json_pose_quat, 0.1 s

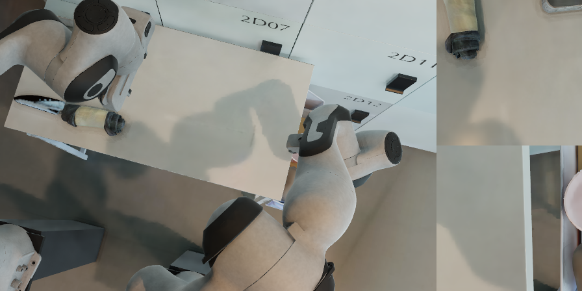R 435 -457 85, -6 49 -87, -5 -87 -49, 75. L 475 -24 331, 0 -5 -100, 99 -12 0, 76. Camera 209 -278 1346, 15 4 -99, 25 -97 0
{"right": {"position": [0.435, -0.457, 0.085], "rotation": [0.254, -0.966, 0.019, 0.035], "gripper": 0.075}, "left": {"position": [0.475, -0.024, 0.331], "rotation": [0.015, 0.747, 0.664, -0.017], "gripper": 0.076}}

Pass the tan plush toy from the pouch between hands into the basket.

{"right": {"position": [0.419, -0.507, 0.018], "rotation": [0.285, -0.958, 0.010, 0.036], "gripper": 0.078}, "left": {"position": [0.468, -0.036, 0.344], "rotation": [-0.001, 0.724, 0.690, -0.002], "gripper": 0.078}}
